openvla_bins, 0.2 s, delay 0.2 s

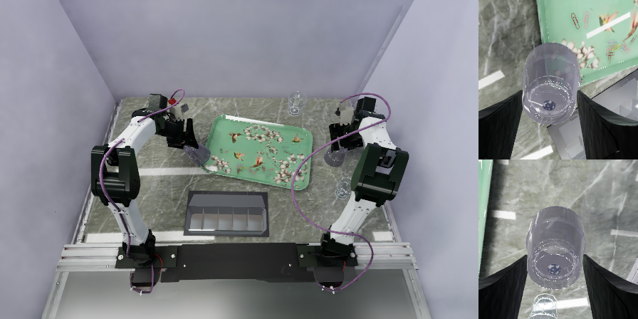R 404 -46 1049, -8 14 99, 99 -13 9, 61. L -191 -56 1018, 54 13 83, 84 -2 -54, 59. Camera 948, 1 -52 -86

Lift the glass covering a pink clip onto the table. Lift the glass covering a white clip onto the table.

128 129 129 127 128 128 147 117 134 123 131 108 138 141
